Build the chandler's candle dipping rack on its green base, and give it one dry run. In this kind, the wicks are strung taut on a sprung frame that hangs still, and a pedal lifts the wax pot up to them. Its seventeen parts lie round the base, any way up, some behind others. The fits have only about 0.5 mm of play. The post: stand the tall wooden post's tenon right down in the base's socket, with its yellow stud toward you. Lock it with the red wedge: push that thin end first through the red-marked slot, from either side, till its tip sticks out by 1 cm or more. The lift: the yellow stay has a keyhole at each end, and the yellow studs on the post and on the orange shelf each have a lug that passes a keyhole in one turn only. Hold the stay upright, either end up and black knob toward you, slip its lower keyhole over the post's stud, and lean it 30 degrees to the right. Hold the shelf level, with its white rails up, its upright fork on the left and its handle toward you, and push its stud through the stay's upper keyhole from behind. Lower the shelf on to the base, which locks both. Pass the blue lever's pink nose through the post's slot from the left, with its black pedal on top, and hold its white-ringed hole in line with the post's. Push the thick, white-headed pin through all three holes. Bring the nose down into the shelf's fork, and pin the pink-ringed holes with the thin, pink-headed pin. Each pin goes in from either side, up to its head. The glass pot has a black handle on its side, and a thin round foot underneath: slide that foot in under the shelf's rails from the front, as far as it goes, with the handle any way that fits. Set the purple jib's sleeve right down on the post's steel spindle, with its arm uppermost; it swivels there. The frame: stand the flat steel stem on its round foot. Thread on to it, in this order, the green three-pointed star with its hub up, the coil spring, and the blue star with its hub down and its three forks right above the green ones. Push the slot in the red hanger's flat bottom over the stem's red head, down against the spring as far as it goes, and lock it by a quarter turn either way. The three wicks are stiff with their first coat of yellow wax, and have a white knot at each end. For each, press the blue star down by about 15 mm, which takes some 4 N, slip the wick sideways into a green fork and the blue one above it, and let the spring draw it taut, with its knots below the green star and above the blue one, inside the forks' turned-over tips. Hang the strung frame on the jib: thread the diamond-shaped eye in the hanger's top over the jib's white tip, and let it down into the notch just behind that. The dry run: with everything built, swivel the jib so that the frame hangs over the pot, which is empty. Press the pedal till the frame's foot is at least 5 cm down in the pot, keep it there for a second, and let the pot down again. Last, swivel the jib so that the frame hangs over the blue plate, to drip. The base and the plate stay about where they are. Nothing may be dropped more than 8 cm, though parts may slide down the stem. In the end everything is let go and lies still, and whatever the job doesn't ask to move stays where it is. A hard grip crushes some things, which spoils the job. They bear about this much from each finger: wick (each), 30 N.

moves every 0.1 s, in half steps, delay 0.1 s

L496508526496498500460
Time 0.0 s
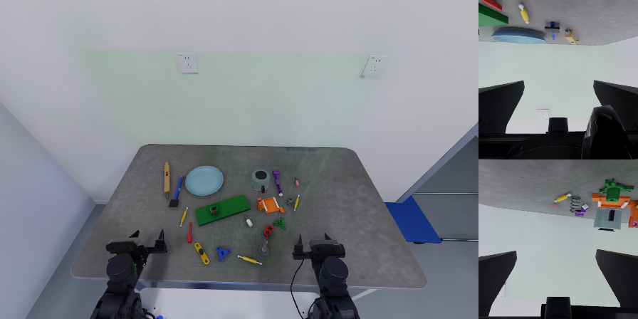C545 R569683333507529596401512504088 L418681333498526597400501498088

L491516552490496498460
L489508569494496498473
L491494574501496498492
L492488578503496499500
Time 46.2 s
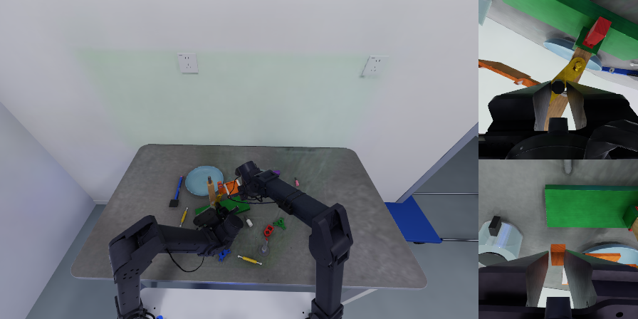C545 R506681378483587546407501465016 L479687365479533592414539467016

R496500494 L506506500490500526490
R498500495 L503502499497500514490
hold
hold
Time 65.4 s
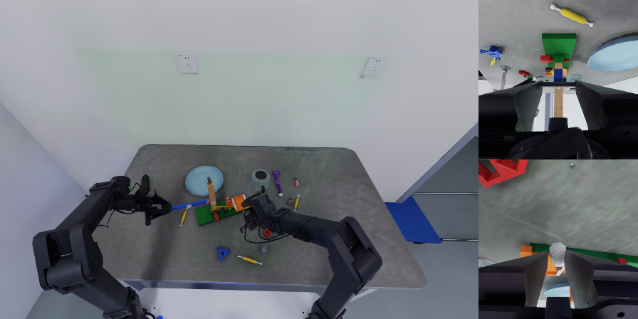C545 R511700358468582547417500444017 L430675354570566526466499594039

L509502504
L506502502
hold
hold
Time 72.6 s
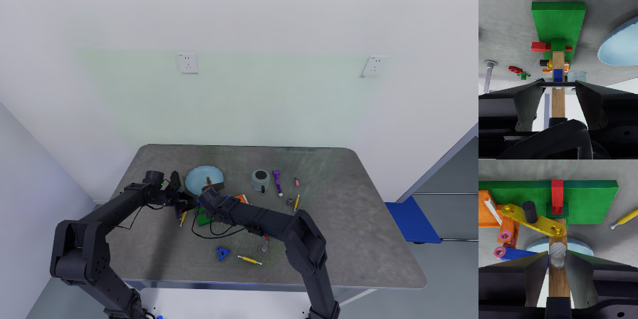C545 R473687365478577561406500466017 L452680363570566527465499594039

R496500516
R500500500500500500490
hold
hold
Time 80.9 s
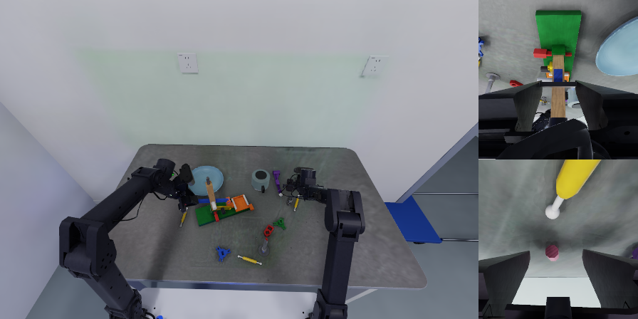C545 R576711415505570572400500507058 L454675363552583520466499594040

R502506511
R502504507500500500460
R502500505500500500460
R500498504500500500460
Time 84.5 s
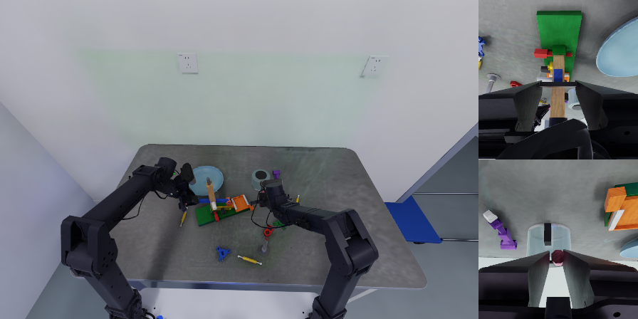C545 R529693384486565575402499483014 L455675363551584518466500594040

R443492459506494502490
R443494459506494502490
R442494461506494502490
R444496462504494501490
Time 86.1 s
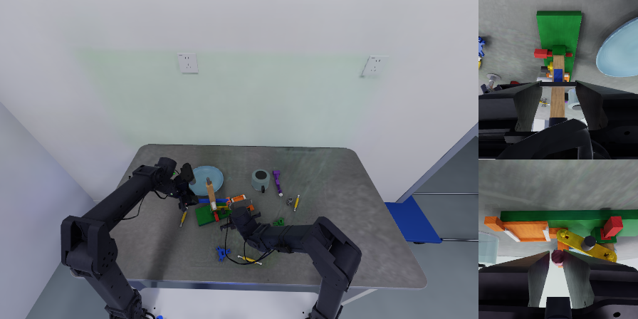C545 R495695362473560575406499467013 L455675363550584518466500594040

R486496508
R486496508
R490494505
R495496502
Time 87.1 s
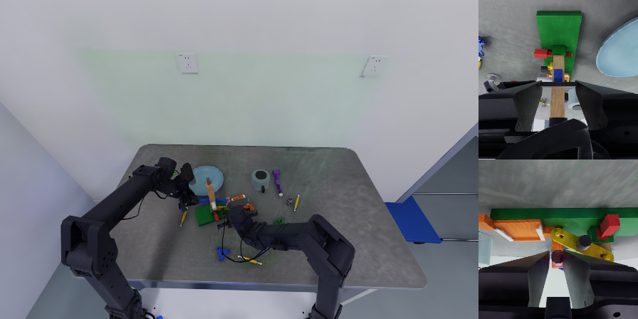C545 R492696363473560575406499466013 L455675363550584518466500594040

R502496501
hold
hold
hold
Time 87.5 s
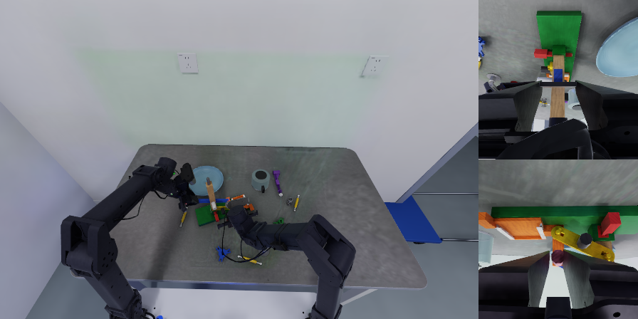C545 R492695363473560576406499467013 L455675363550584518466500594040

hold
R499504502
R499506502499498497490
R499506502
R498504499
R498504499
R498504499
R498504499
hold
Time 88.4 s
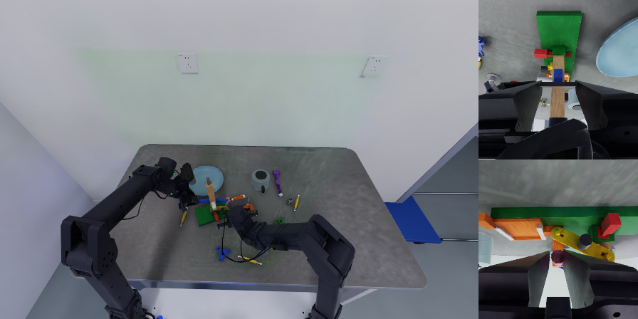C545 R492695363473560575406499467013 L455675363550584518466500594040

R499502502
R499502504
R497502507
R496500509
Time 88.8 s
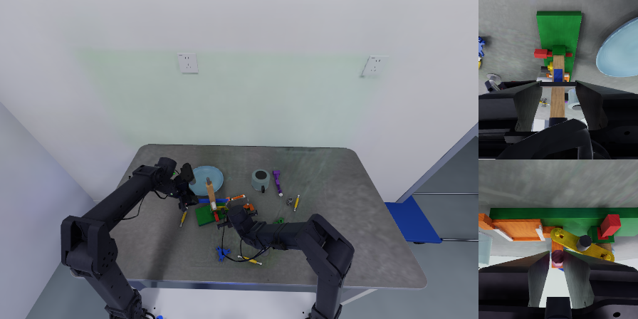C545 R492696364473560575406500466013 L455675363550584518466500594040

R496500509
R496500509
R498500506
hold
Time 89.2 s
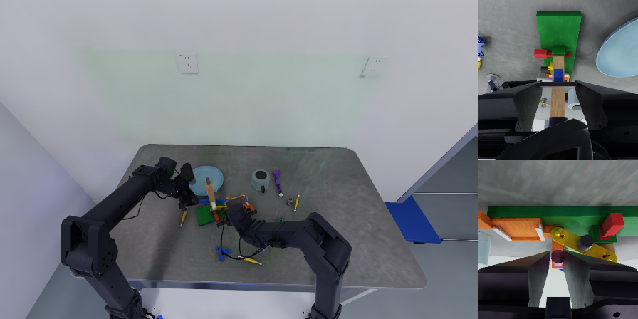C545 R492696365473560575406500466013 L454675363550584519466499594040

hold
hold
R496498505
R496498511
R494498515
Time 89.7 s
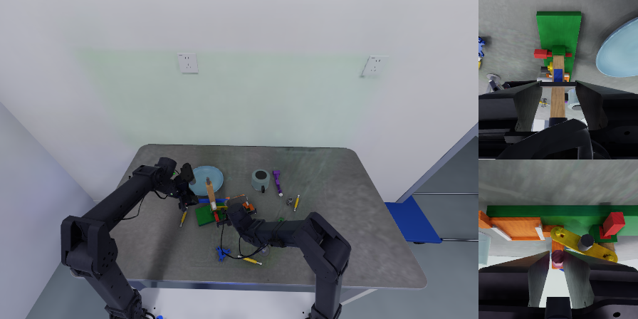C545 R491696366473560575406500466013 L454675363550584519466499594039

R494500515
R494500515
R494498515
R494500515
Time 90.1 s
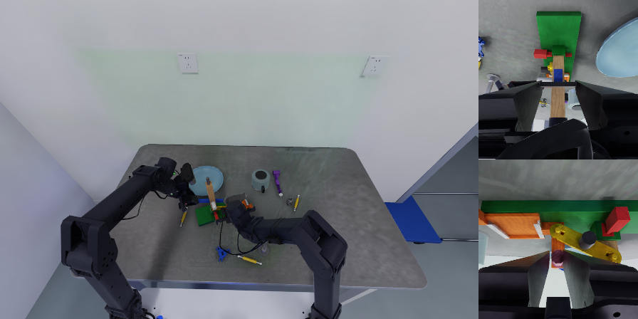C545 R490696369473560575406500466013 L454675363550584519466499594039

R494500515
R494500515
R494500515
R494498515
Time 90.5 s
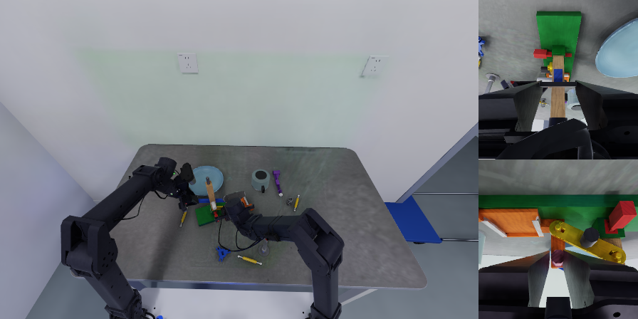C545 R489696371473561575406500466013 L454675363550584519465500594039

R500500500
R500500500500500500490
hold
hold
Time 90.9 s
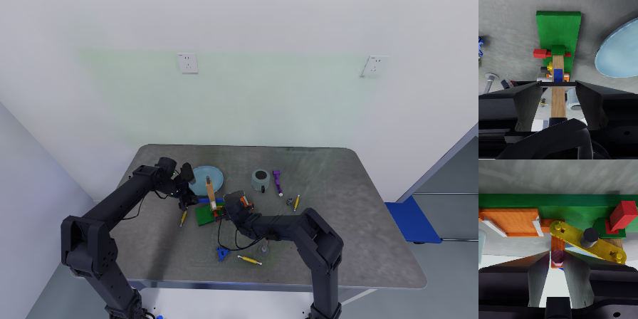C545 R489696371473561575406501466013 L454675364550584519465500594040

hold
R500500500500500500514 L500500500500500500514
R500500500500500500512 L500500500500500500512
R500500500500500500510 L500498500500500500511
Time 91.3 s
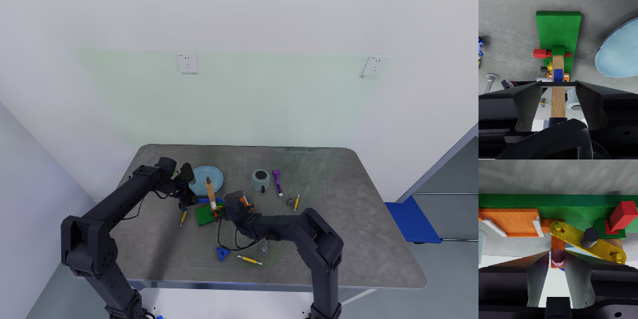C545 R489696371473561575406501466015 L454675364550584519465499594040

L500498506
R501496496 L496494505
R503494493 L494490504
R514474475 L483468494499496497500
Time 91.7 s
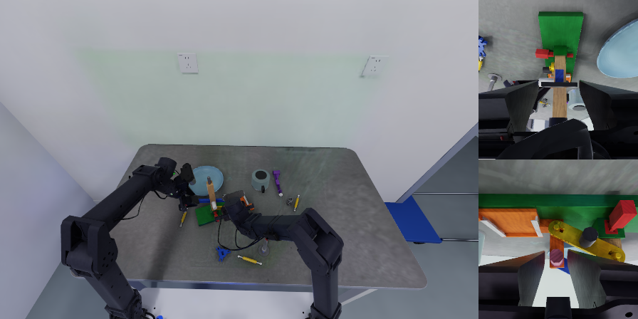C545 R489696371473561574406500466024 L455674363550585518466500594050

R526460459 L474446484498494495500
R535458487494502498500 L492452476492488482500
R540470524489502496500 L518474470487482472500
R546482547485502494500 L532492467482478468500
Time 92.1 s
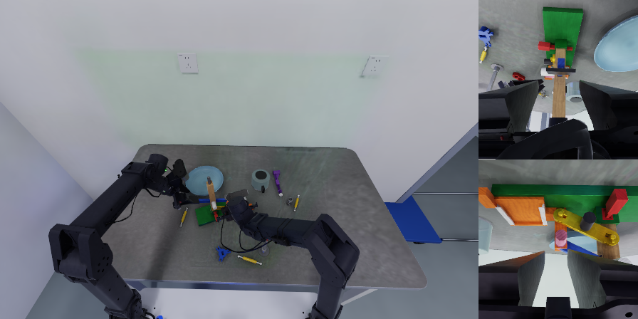C545 R493689369473562574406500466024 L452667360555581519462505592050

R545484549487500495500 L534488472483476466500
R540488547488500493540 L535484475485474466500
R541494545486498492540 L534484477483474466500
R542498548485498494540 L534486477485474466493
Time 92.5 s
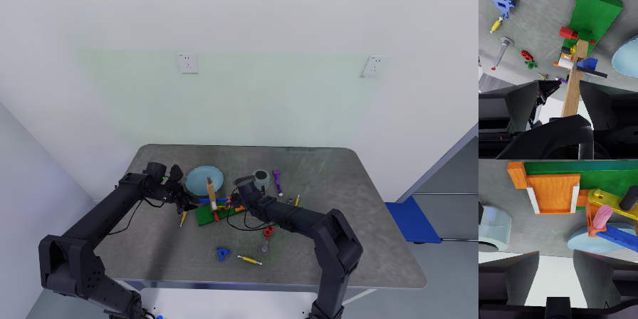C545 R501685378476567570405500468037 L457666354567572518453521586050

R544498549487498495530 L534484479486474465493
R542502548487500495518 L536484479486474465495
R540504547485500494507 L535482481486474465500
R541508550485498494500 L533482480485474466500
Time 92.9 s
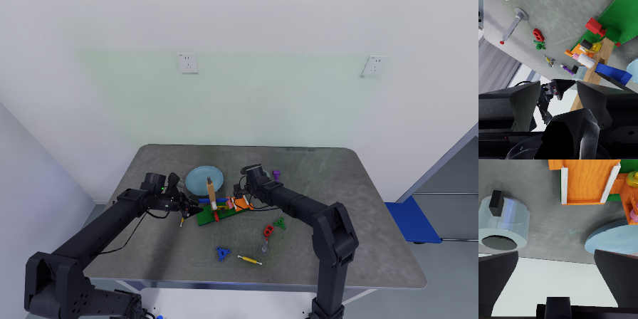C545 R509683389478572565405500469084 L464665349577559523447541574044

R542510548485498494500 L533480480486474465500
R542514548485498494500 L532480482486474465500
R540514547485498494500 L532480482486474465500
R541520545485500494500 L530478483487474465500
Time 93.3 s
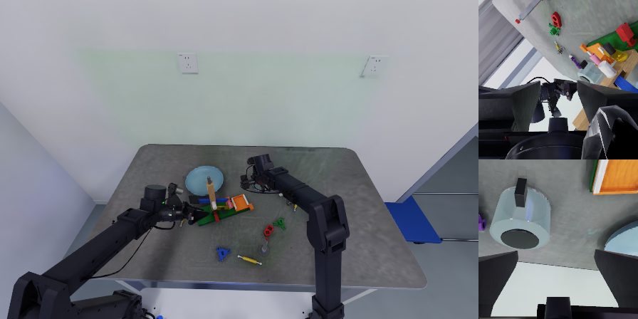C545 R517684400481578560405500469085 L470663343585545529448560560044

R541524545485500494500 L529478485487470465500
R539528545485498494500 L528478489487470465500
R538532542484498496500 L528476489486470465500
R522524521488498498500 L526476488486470465500
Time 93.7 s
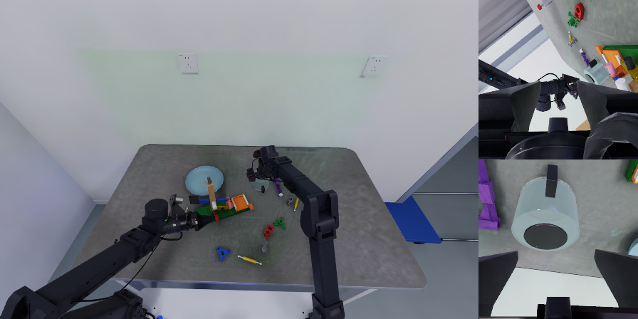C545 R525687411484582554405501470085 L476662337588531536454576546044

R508514501492498499500 L524474488486468463500
R494504493 L524474488486468463500
R493502497 L524474488486468463500
R493506497 L521474489486468463500
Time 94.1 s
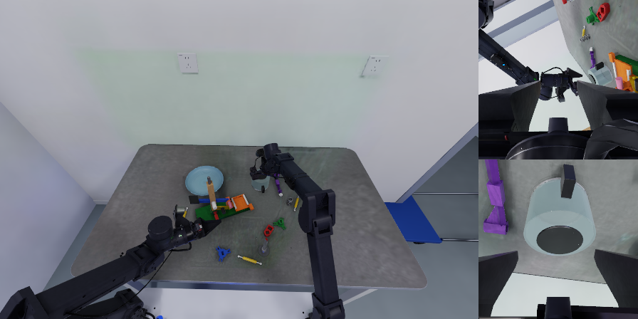C545 R529689414485585551405501470085 L483660332586517548467590529044

R495506496 L519474488486466463500
R495504496 L518474487485466460500
R497502497 L518476487485466460500
R497502497 L505480498491476473500
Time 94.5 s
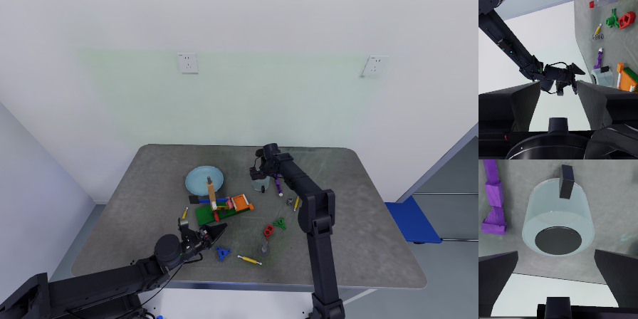C545 R528689414484585550405500470085 L489658327581507558479596518044

L501478498492478476500
L504484495492478476500
L507486492490478475500
L498486499494482483500
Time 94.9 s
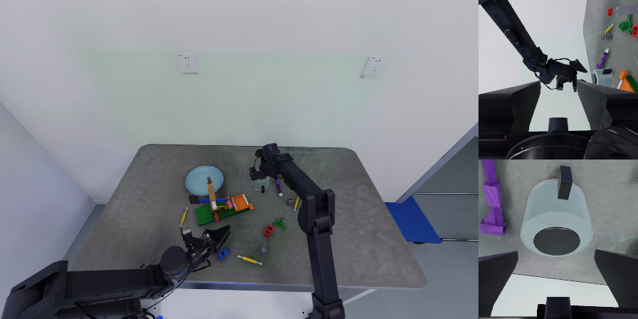C545 R528690414484585550405500469085 L493657324574499567493599509044

L497486501496484483500
L500488500496486483500
L501488496494486483500
L501486498494486483500
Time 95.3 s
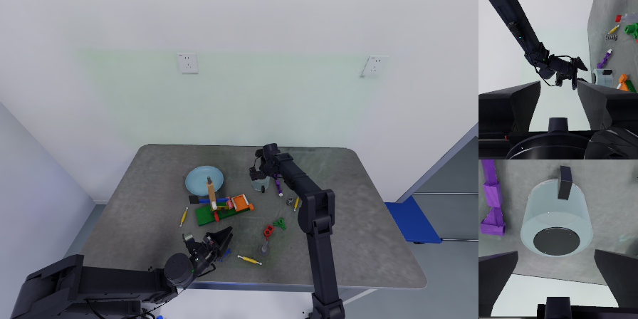C545 R528690413484585550405500469085 L494656323569496572501600505044

L501488498494486483500
L498490499494488487500
L493492502497490490500
L492494505500492496500
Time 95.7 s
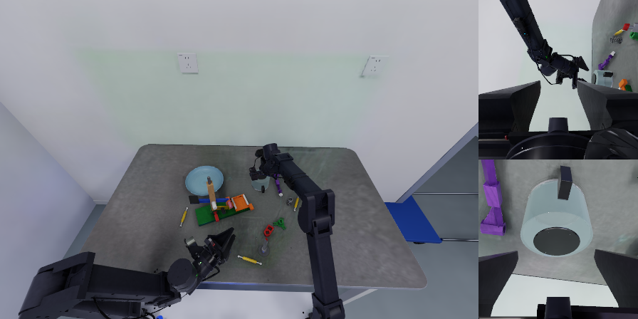C545 R528690413484585550405500469085 L496655322566494575508600502044

L492496505499494497500
L492496503
L492496503
L495498502
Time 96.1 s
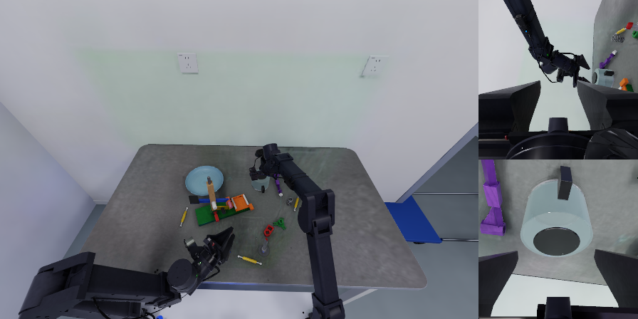C545 R528690413484585550405500469085 L495654322564493576509600502044

hold
hold
hold
hold
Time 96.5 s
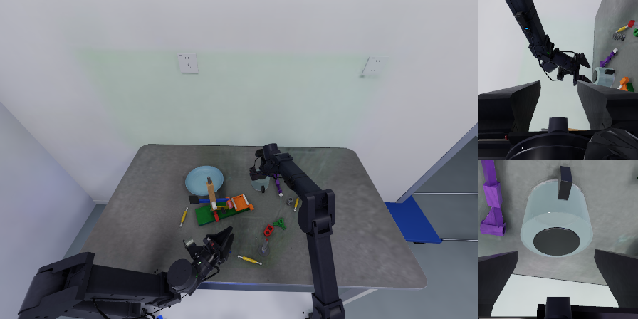C545 R528690413484585550405500469085 L495654322563493577509600501044

R498510506
R496518511
R497522514
R496514516
R496506516506500500500
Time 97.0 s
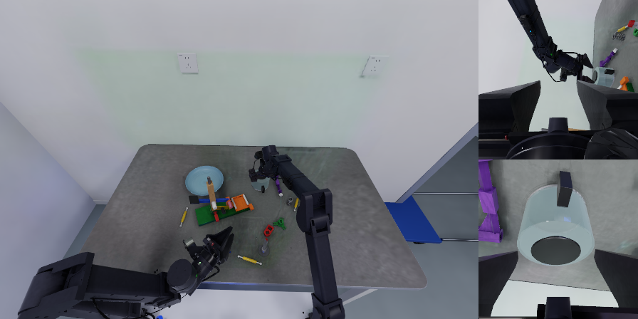C545 R527694414484586548405500469085 L495654322563493577509600501044

R497502514
R498504512
R498508512
R498510512
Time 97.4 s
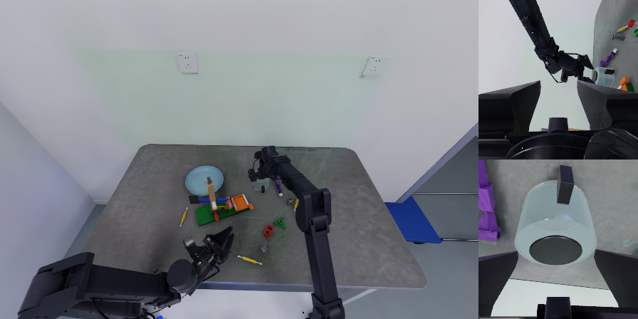C545 R527695416484585550405500469085 L495654322563493577509600501044

R498504510502500501460
R499500508502500501460
R500500504502500501460
R499502502500500500460
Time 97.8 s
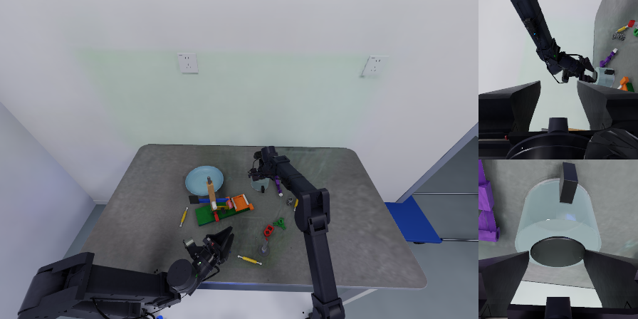C545 R527696417484585550405501469060 L495654322563493577509600501044

R499502504500500500460
R499502502500500500460
hold
hold
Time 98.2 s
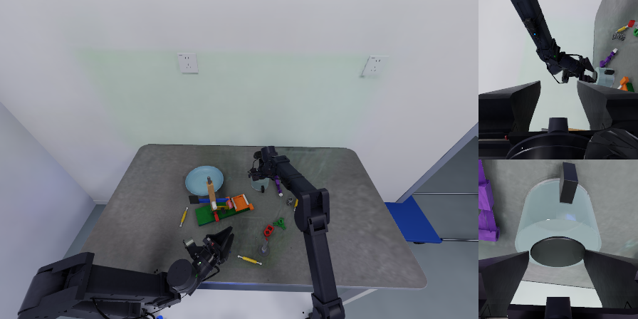C545 R527696417484585550405501469060 L495654322563493577509600501044

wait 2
R501482496
R501462492
R505430476
R508398469
R504410484507502503490
R503448499508502501490
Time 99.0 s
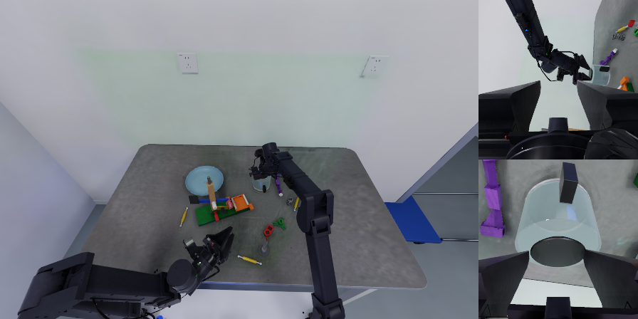C545 R528687412485586548405500469060 L495654322563493577509600501044

R502482501
R502488501
R501488503
R500484504
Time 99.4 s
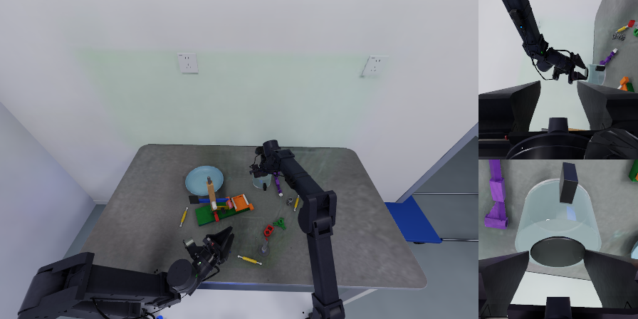C545 R528684412484586549405501469060 L495654322563493577509600501044

R500486504
R501486503
R501488503
R501490503
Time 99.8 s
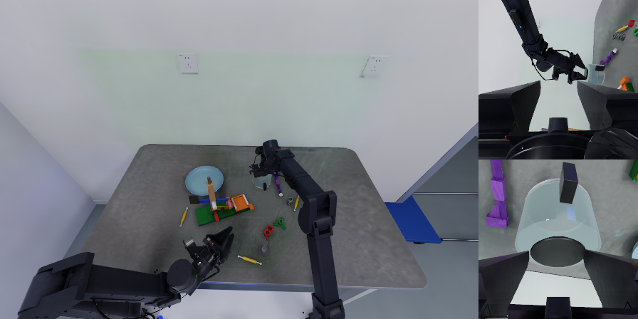C545 R528683412485586549405501469060 L495654322563493577509600501044

R499496502
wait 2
R494490481498500516490
R488480457497500531490
R483474444494498543490
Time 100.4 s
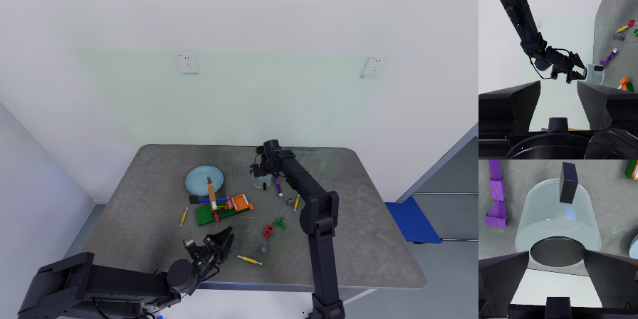C545 R527682410481585549405496470060 L495654322563493577509600501044

R482472446496498544490
R482476446496498544490
R481476444494500545490
R478474445494498545490
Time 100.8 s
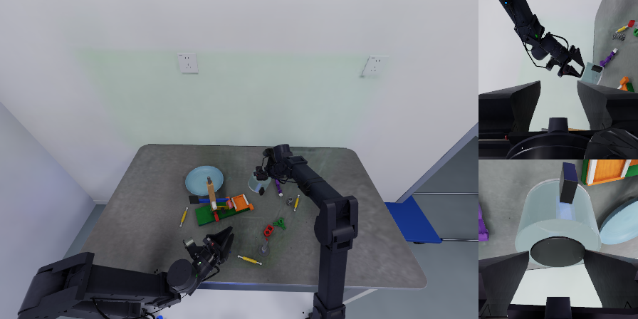C545 R526677400463580548408475470060 L495654322563493577509600501044

R476472444496498545490
R477472442496498545490
R479470443495498547490
R479468443495496547490
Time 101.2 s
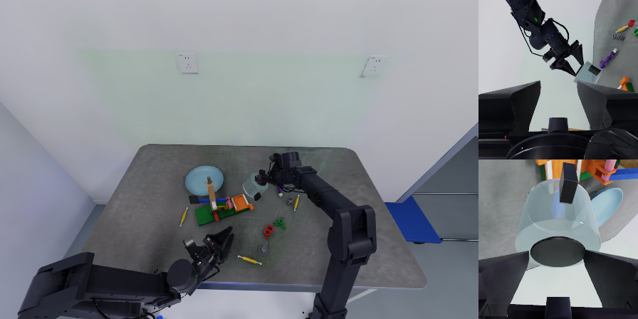C545 R522672390444569546417451473060 L495654322563493577509600501044

R480468441495496547490
R478466440496496545490
R480464441496496545490
R480464441497496546490
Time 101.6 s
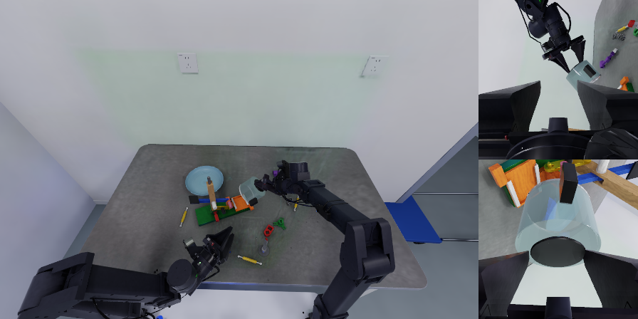C545 R520666378427551545435428476060 L495654322563493577509600501044

R481466442497496548490
R481464442495496547490
R482462440496496545490
R483462442497496542490
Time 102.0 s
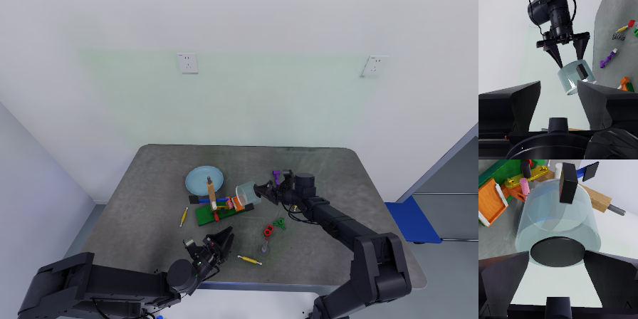C545 R517661367416531544457412479060 L495654322563493577509600501044

R486468452498496538490
R488474459499496532490
R493482474501496520490
R494484476501496515490
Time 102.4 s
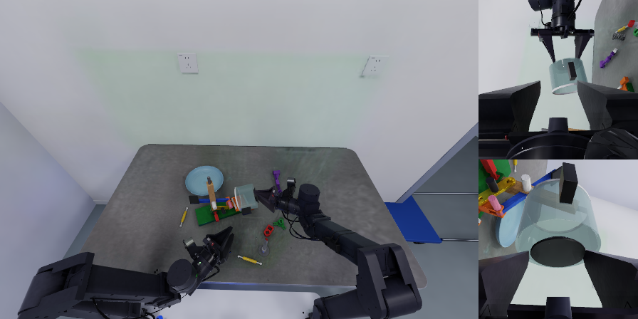C545 R516657361412515545474405481060 L495654322563493577509600501044

R494488476499496513490
R494490476499496513490
R493490478499496513490
R495492479499496513490
